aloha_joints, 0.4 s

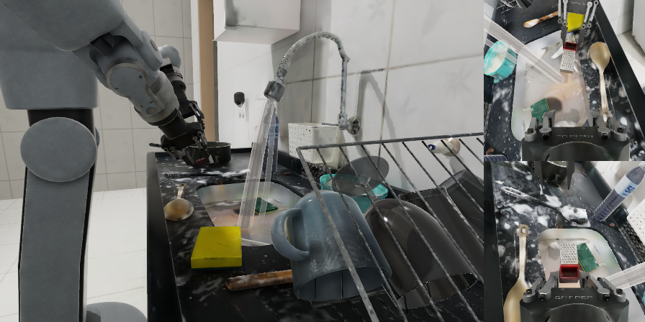R joints -148 12 61 134 16 -11 -4, 294 -208 105, 55 47 -69, 83 -39 39, 31. L joints 28 -40 34 -126 -3 39 46, 327 -35 143, 15 -61 -78, -91 22 -35, 53. Camera 105 -843 245, 41 89 -20, 91 -42 0
[0.491, -0.692, 0.589, -2.193, -0.052, 0.685, 0.806, 0.52, -2.592, 0.201, 1.066, 2.331, 0.283, -0.196, -0.069, 0.30]

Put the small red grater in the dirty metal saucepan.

[0.550, -0.842, 0.622, -2.193, 0.097, 0.725, 0.790, 0.53, -2.578, 0.084, 1.053, 2.341, 0.259, -0.205, -0.065, 0.00]
